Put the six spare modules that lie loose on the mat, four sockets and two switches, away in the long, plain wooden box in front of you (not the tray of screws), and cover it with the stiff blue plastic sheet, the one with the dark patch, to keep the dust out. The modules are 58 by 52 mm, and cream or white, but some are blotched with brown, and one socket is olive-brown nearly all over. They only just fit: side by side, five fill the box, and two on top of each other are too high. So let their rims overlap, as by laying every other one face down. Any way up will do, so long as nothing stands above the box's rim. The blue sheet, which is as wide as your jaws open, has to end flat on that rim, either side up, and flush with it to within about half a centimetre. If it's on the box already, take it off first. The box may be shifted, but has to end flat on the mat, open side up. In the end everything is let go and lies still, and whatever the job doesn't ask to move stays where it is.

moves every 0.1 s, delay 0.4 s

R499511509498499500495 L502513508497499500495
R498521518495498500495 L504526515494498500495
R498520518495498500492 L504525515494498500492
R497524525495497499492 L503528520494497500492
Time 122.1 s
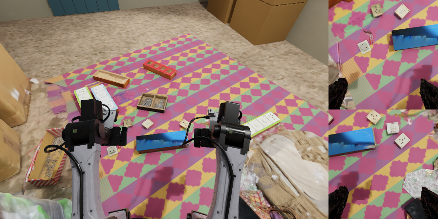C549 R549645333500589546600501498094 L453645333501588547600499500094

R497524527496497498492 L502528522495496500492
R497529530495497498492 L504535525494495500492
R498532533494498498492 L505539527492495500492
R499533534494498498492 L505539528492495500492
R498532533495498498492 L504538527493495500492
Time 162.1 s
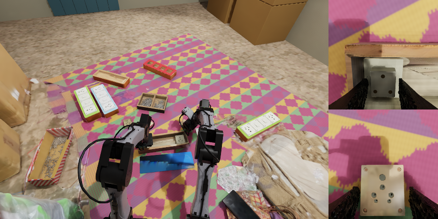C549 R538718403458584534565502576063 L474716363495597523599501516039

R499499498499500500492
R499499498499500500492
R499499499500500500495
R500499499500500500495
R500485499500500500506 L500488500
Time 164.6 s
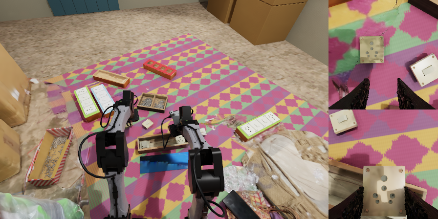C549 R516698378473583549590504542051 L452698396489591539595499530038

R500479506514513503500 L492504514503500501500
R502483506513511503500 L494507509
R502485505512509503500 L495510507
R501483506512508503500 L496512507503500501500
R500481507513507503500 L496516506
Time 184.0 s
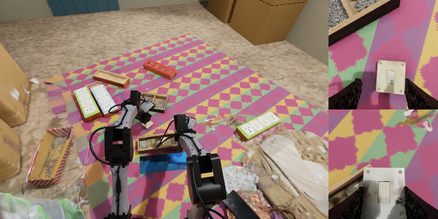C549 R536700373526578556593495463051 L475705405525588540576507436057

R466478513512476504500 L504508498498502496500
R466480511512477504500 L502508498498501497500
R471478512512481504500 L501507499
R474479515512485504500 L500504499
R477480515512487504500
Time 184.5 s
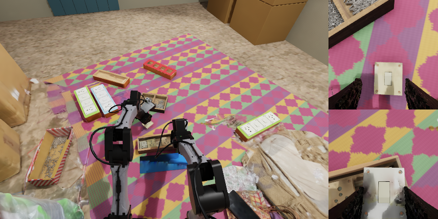C549 R526700371508578562600497492051 L476705404528587539574506433057

R478482515512489504500
R479484514511489505500
R479485515511490505500
R480486515511490505500
R481485515510491504500
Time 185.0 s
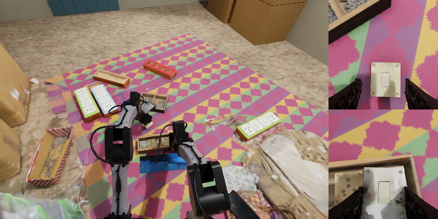C549 R523702370500577563600497505051 L476707404531587538573503432057

R482484515510491504500
R483483515509492504500
R483484515509493504500
R484484514509493504500
R484484514509494504500
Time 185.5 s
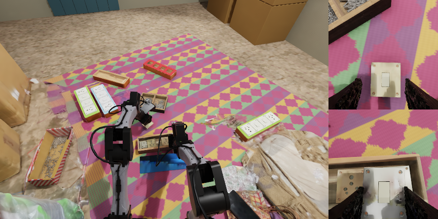C549 R521704369496576565600497509051 L476707404531587538573503432057

R487485513508495504500
R491488510506496503500
R495491508504498502500
R498494505
R500496504
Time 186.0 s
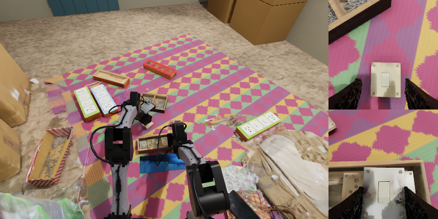C549 R519702371492574567599498513051 L476707404531587538573503432057

R500497503
R501498502
R501498502
R500498502
R501498502
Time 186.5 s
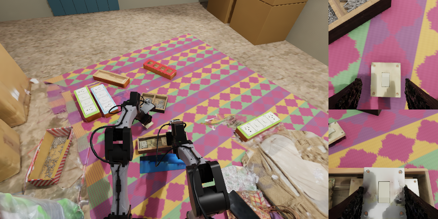C549 R517700373489571570599500516051 L476707404531587538573503432057

R501498502
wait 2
R501502499
R501502499
R501502499
R500511498497500499500 L499508499499500500513
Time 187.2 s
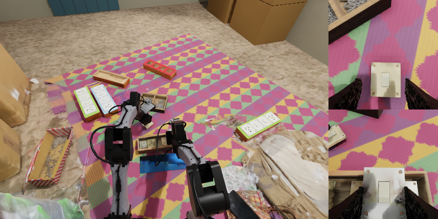C549 R516699373488570570599500516051 L476707404531587538573503432057

R500519496495499499500 L498516499497500501513
R500525496493499499500 L498521498496500501507
R500526495493499499500 L498524498495500501500
R500518496495499499500 L498519498496500501500
R500515496496499499500 L498515499
R500514496496499499500 L498511499498500501500
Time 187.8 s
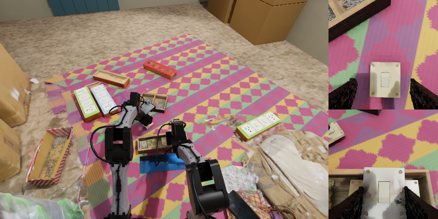C549 R516702373489572569599500516051 L476708403531588537573503432069

R500514496496499499500 L498511499
R500514496496499499500 L498513498497500501500
R500513496496499499500 L498514498497500501500
R500512497497499499500 L498513498497500501500
R500512497496499499500 L498510499
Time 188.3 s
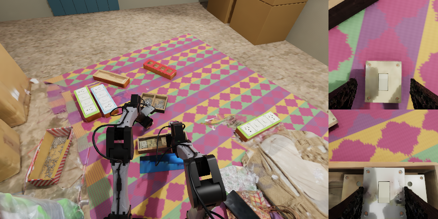C549 R517708372490576564599500516051 L477713403531589534573501432069

R500512497497499499500 L498507499
R500509498 L498506499
R500507497 L498505500
R500505498 L498505500
R500504498 L498505500
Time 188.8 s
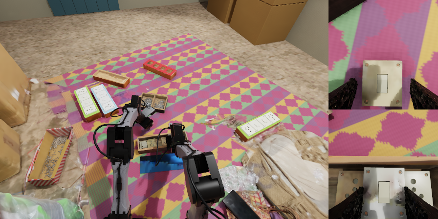C549 R517712372490578562599499516051 L477716402531590532573499432069

R500504498 L498502500
R500504498 L498499501
R500504498 L499497501
R499504498 L499497501
R500503498 L499497501
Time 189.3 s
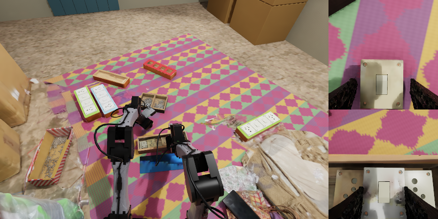C549 R517713372490579561599499516051 L476718402530590531574499432069

R500502499 L499497501
L499497501
L500497500
L500499499
hold
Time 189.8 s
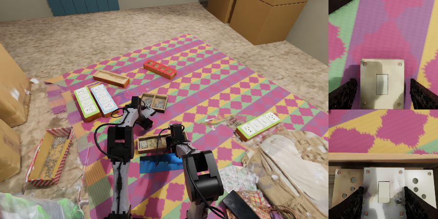C549 R517713371491579561599499517051 L476718402530590531573499432069

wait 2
R500501499499500500514 L500499499500500499495
R500501499499500500507 L500499500500500499495
L500499500500500499492
L501499500500500500492
L501499500500500500492
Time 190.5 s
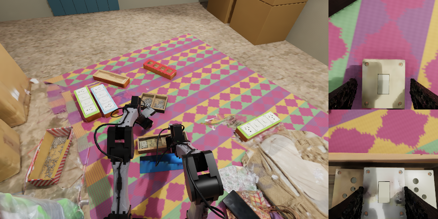C549 R517713371490579561599499517053 L476718402530590531573499432069

L501499500500500499492
L501499500500500500492
L501499500500500500492
L501499500500500500492
L501499500500500500495
